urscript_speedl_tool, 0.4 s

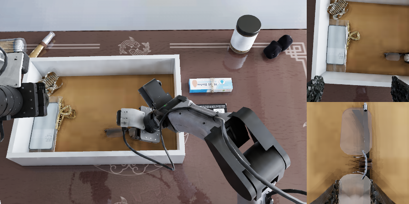R -76 835 285, -57 82 -1, -1 1 100, 31. L -285 551 261, -1 90 43, 100 -1 6, 74. Camera 860, -2 91 42, 100 2 0

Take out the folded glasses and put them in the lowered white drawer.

speedl(in_tool([0.000, 0.001, 0.000, -0.01, 0.00, 0.00]), a=5) # right
rq_move(90) # right
speedl(in_tool([0.004, -0.001, 0.003, 0.00, 0.01, 0.00]), a=5) # left
rq_move(54) # left
